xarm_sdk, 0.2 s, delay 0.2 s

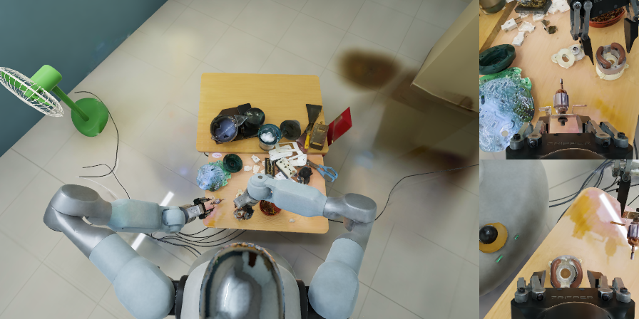R 310 19 48, -18 26 -95, 82 57 0, 61. L 346 149 66, 40 -39 -83, -90 -36 -26, 38. Camera 76 6 1354, 36 2 -93, 4 -100 0
right.set_servo_cartesian([310.5, 19.1, 47.9, 179.9, -18.2, 125.0])
right.set_gripper_position(504)
left.set_servo_cartesian([345.7, 149.3, 65.8, -162.8, -29.7, -76.8])
left.set_gripper_position(315)

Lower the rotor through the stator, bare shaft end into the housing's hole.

right.set_servo_cartesian([308.4, 0.4, 84.7, 177.5, -21.8, 116.9])
right.set_gripper_position(512)
left.set_servo_cartesian([340.2, 124.0, 87.2, -144.2, -19.8, -105.7])
left.set_gripper_position(211)
